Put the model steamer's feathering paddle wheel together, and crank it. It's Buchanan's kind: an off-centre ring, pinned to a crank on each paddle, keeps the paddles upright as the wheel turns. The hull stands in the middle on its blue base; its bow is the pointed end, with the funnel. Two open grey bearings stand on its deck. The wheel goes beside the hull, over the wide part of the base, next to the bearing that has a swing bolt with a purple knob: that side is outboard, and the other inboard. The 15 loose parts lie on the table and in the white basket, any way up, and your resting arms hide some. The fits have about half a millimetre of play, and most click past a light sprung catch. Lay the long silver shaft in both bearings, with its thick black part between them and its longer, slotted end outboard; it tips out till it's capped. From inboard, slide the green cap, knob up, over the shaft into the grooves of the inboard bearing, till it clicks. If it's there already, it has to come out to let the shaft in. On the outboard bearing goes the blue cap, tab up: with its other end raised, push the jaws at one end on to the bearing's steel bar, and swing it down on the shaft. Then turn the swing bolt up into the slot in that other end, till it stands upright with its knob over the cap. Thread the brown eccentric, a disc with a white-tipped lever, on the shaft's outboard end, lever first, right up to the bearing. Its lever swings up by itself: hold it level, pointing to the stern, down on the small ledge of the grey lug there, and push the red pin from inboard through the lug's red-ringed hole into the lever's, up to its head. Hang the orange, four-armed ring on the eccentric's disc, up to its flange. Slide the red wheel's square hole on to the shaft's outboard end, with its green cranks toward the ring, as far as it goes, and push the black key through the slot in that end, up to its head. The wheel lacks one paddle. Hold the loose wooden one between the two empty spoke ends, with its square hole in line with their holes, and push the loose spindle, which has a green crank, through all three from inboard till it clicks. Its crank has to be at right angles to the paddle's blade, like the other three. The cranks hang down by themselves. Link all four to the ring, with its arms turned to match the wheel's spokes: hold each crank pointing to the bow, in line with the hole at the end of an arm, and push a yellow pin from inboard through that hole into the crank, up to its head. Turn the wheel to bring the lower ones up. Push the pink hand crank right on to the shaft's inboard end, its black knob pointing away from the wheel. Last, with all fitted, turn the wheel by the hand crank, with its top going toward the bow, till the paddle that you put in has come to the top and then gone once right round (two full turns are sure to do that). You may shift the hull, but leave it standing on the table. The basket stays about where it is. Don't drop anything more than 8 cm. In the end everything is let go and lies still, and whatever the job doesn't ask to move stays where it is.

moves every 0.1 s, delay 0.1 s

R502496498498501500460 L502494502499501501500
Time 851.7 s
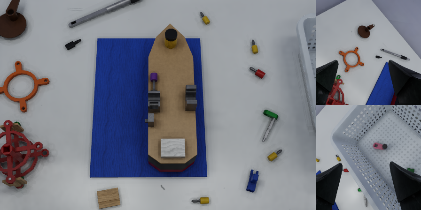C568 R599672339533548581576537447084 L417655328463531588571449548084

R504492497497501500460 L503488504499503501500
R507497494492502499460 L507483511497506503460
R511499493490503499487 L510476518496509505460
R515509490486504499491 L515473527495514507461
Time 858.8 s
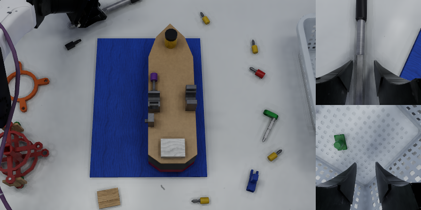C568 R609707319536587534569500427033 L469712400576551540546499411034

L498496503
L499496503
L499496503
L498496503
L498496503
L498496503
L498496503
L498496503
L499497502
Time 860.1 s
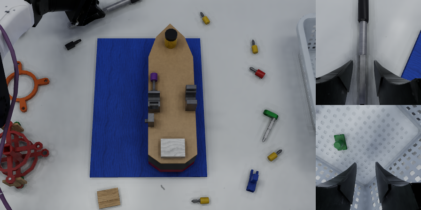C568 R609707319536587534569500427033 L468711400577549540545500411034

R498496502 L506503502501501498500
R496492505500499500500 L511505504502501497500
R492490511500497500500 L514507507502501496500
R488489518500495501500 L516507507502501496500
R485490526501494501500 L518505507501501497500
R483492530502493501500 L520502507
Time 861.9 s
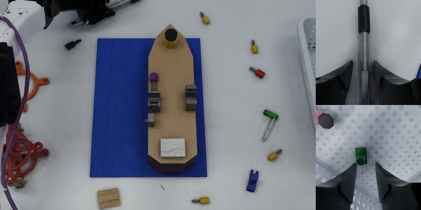C568 R606714331533588534575498434033 L474715404580545539543502410034

R501497512504499501500 L507501500
R500496512504499501500 L507501500
R500496511504499501500 L507501499
R499496510503499501500 L507501499
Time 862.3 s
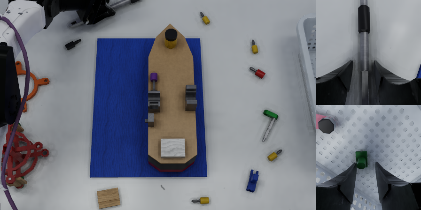C568 R606715332533588535575498433033 L474715404580545539543502410034

R499495509503499501500 L507501499
R499495509503499501500 L507501499
R499494509503499501500 L507501499
R499494509503499501500 L506501500
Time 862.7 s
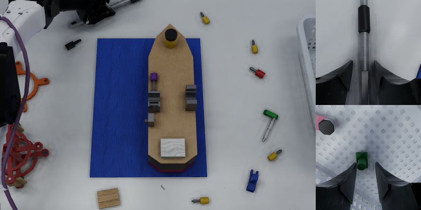C568 R606715332533588535575498433033 L474715404580545539543501410034

R499494509503499501500 L503501500
R499494509503499501500 L501502501
R499495509503499501500 L499502501
R499495508503499501500 L499502501
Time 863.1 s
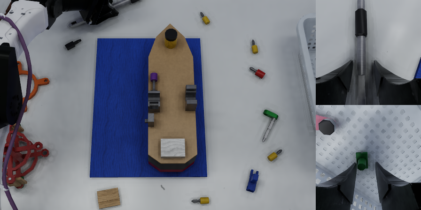C568 R606715332533588535575499433033 L476714404581545539543501410034

R499494508503499501500 L498502501
R499494508 L498502501
R499494507 L498502501
R500494507 L498502501
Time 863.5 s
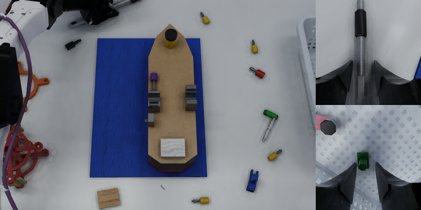C568 R606715333532588536575500434033 L476714404581545539543501410034

R500494507 L498502501
R500494507 L498502501
R500494507 L498502501
R500494507 L498502501
R500495506 L498502501
R500497504 L498502500
R500499502 L499502500
hold
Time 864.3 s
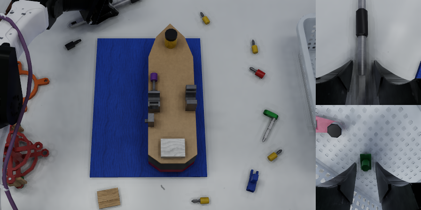C568 R606714334532587537575501434033 L476715404580545539544501410034

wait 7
R500500500500500500467 L500501499500499500465
R500500499499500500467 L500502499500499500465
R500500499499500500478 L499502499500500500478
R500500499499500500488 L500502498499500500487
